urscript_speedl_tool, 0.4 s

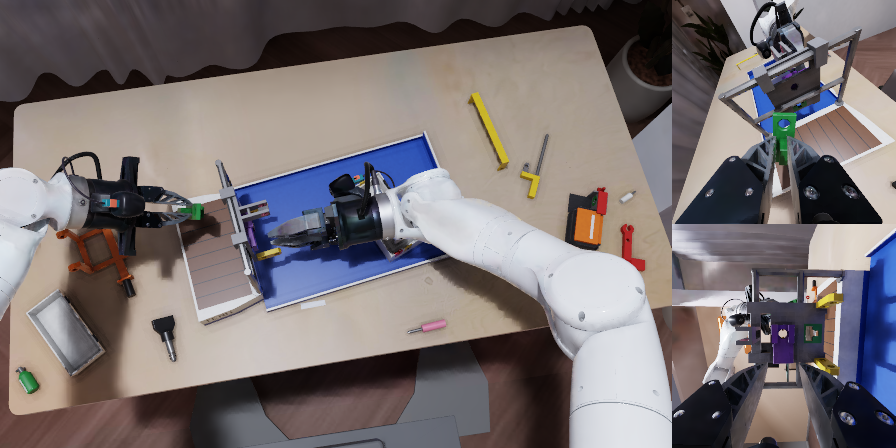R -88 857 258, -98 1 -18, 1 100 0, 38. L -246 852 306, 74 65 17, -4 29 -96, 9. Camera 999, 0 95 32, 100 0 0

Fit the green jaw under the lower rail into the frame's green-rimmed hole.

speedl(in_tool([0.000, 0.000, 0.000, 0.00, 0.00, 0.00]), a=5) # right
rq_move(146) # right
speedl(in_tool([0.038, 0.041, 0.029, 0.18, 0.49, -0.48]), a=5) # left
rq_move(255) # left
